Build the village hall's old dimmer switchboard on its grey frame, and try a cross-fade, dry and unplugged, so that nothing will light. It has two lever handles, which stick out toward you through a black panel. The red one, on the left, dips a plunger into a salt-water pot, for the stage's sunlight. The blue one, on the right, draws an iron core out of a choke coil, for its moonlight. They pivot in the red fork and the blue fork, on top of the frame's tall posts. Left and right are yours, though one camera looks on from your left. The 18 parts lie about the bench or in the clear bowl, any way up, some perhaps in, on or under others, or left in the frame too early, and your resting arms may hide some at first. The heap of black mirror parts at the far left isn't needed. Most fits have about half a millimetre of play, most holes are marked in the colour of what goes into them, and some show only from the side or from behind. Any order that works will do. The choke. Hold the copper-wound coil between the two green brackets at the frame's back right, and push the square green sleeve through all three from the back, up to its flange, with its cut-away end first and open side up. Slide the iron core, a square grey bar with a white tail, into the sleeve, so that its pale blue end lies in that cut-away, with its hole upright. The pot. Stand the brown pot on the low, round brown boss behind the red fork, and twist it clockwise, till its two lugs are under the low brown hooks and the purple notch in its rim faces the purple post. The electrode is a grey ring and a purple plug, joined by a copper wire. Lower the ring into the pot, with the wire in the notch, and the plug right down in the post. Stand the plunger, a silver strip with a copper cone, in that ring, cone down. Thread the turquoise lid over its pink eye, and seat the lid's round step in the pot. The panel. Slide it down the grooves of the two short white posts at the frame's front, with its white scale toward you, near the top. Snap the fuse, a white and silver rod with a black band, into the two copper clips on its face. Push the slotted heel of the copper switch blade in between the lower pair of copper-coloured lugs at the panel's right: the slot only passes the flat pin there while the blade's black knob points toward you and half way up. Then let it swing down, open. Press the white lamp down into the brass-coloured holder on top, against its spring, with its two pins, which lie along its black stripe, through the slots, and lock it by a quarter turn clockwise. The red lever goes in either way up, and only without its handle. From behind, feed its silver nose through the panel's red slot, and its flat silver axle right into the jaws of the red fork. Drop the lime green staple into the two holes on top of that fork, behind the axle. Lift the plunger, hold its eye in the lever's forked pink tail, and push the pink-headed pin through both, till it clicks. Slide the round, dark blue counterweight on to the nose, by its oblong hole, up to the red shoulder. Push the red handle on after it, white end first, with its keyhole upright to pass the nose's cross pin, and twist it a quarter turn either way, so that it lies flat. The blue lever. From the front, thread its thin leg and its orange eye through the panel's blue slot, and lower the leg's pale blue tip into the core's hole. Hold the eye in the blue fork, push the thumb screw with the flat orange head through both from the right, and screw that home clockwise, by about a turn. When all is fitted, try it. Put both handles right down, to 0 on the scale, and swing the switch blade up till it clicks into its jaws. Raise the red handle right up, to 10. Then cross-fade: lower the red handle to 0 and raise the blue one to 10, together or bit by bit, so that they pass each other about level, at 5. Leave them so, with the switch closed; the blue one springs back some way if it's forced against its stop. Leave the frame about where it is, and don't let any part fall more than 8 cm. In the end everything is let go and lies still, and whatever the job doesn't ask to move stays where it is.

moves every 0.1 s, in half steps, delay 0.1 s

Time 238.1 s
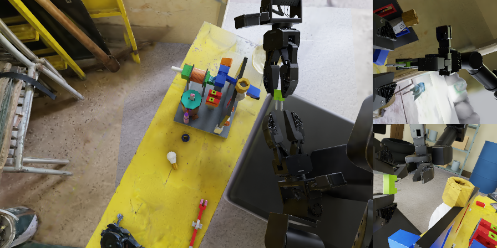C579 R564673302504540408466587536031e613595399 L563674291484500599593533515039e563626160

L469528452473504497500
L469528456476504498500
R504492528502494506490 L471526455475504496500
R508484557504486509490 L466532449471504496500
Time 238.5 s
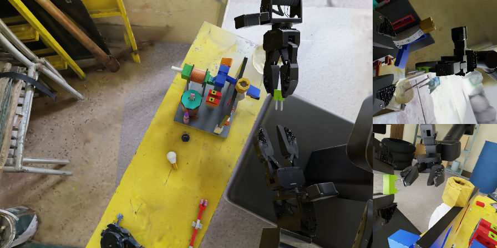C579 R565672303505540408463586535032e614595399 L557680281486518597594532508043e553614157

R502484557504488509490 L469526458474504499500
R498486558504488509490 L475524462478504498500
R504484567504486511490 L473524461477504496500
R503482576505486513490 L469528456473504497500
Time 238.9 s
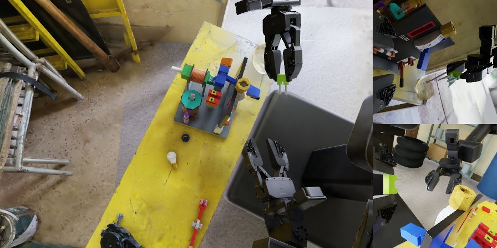C579 R567669313512542410454583533032e617592400 L551685274488533594595531501043e545603156

R499486549503492507490 L479516474483504500500
R495490543504488509490 L475520469480504499500
R496490551506478515490 L466528455473504497500
R490490547505480513490e500500500 L465526458476504498500
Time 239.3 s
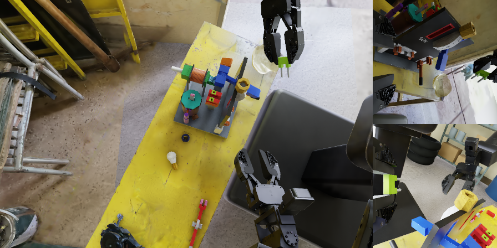C579 R568667324518546413444578529032e620589400 L546689267491547588596529494043e538593158

R488490537505480513490e494504500 L467524457476504498500
R487494535504478516490 L462530450471504498500e460444530
R487494528503482514490 L465524458474504499500e464452529
R486496525505482513490 L470526460475506496500
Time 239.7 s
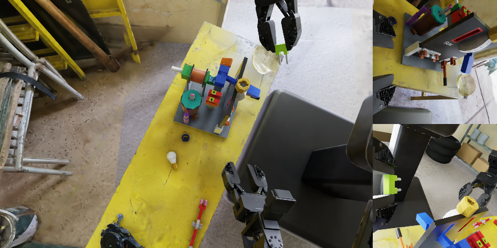C579 R566665332526551418432570522032e618589400 L538695257494563578596526487043e532583162

R484496525506476517490 L467530452471504496500
R484496521504480516490 L462526456476502498500
R482496522503480514490 L466522459476504498500
R483498523506476515490 L460530451471504498500
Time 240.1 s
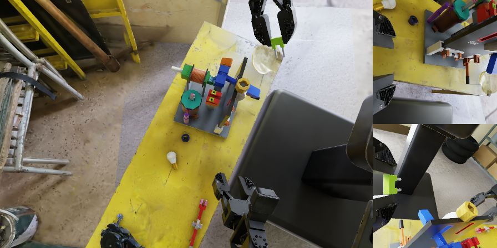C579 R563665336533557424423562513032e615588400 L533701249498576565596519481043e528577166

R483498517505482513490 L461524459476504498500
R483498517506482515490 L461524459476504498500
R482500522506476517490 L458528452471504498500
R483496517503480514490 L463524458474504499500
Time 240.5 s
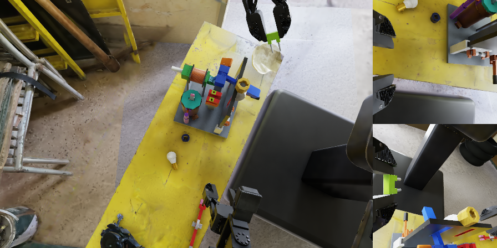C579 R561665340538563433415553502032e612587399 L526706240502587550596513475043e526574169

R483498517503480514490 L463524458476504498500
R481500522506476517490 L462528450471504498500
R483498517505480513490 L462526456476502498500
R483496517505482513490 L471520468480502497500
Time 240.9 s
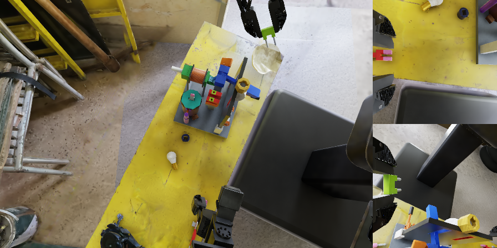C579 R557665344541570441411544489032e608586399 L519712230504594533595506471043e524574171

R484498519505482513490 L473522467480502497500
R483498517503482514490 L474520471482502498500
R489500511503488507490 L485512482489502500500
R488498513504486509490 L495504491
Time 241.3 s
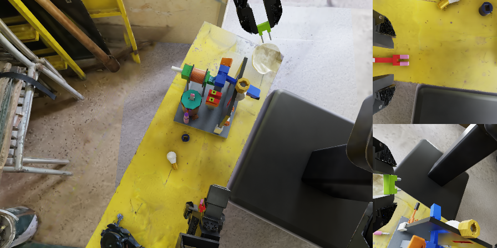C579 R555664347542575449409536478032e606585398 L513715224506598520595501469043e521577173

R485498516505480513490
R483498517503482514490
R489498511501490508490
R493500511502492506490
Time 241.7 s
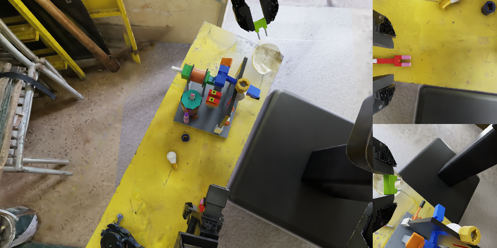C579 R552664349541580456410529468032e605585397 L513715224506598520595501469043e521577173

R493500511503490507490
R491498510503490507490
R489498511503490507490
R489498511503490507490
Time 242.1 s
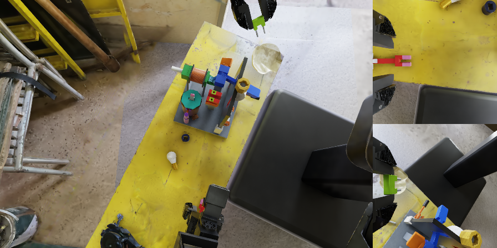C579 R551664351540582460411526462032e604585397 L513716224506598519595500468043e521577173

R491498510503490507490e492484496
R494498507501494504490e492486496
R500500504
hold
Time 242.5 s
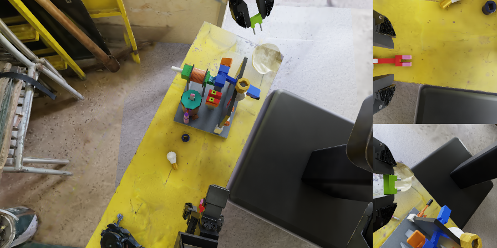C579 R550664352539585464412522457032e603583397 L513716224506598519595500468043e520577173

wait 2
L499516503
L500530504498498501500
L500532506
L503522507498498501500
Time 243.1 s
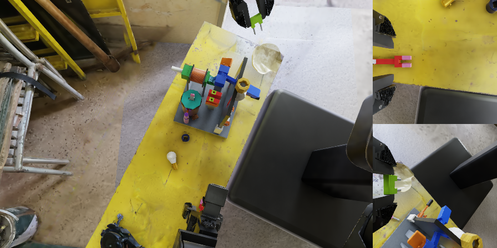C579 R550664352539584464412523458032e603583397 L513719224506598518595500469043e519580174

L500518506
L502516506
L500514504
L500510506
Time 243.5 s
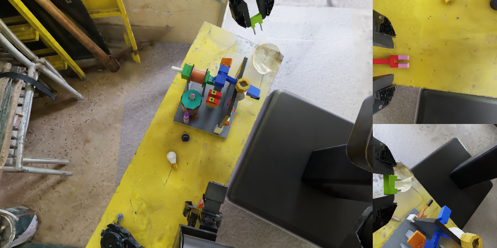C579 R550664352540584464412523458032e603583397 L513723224505598517595500469043e518584176

L500510506
L500510506
L500510506
L498506507
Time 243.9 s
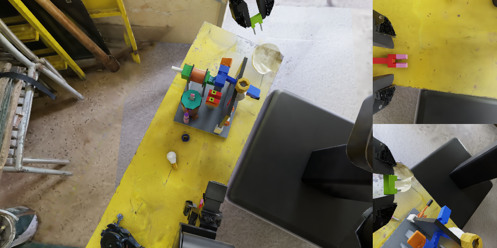C579 R550664352540584464412523458032e603583397 L513725224505598517595500469043e517585177

L500502504500500500460
L500500504500500500460
L500498504501500502465
L499498503503500501480
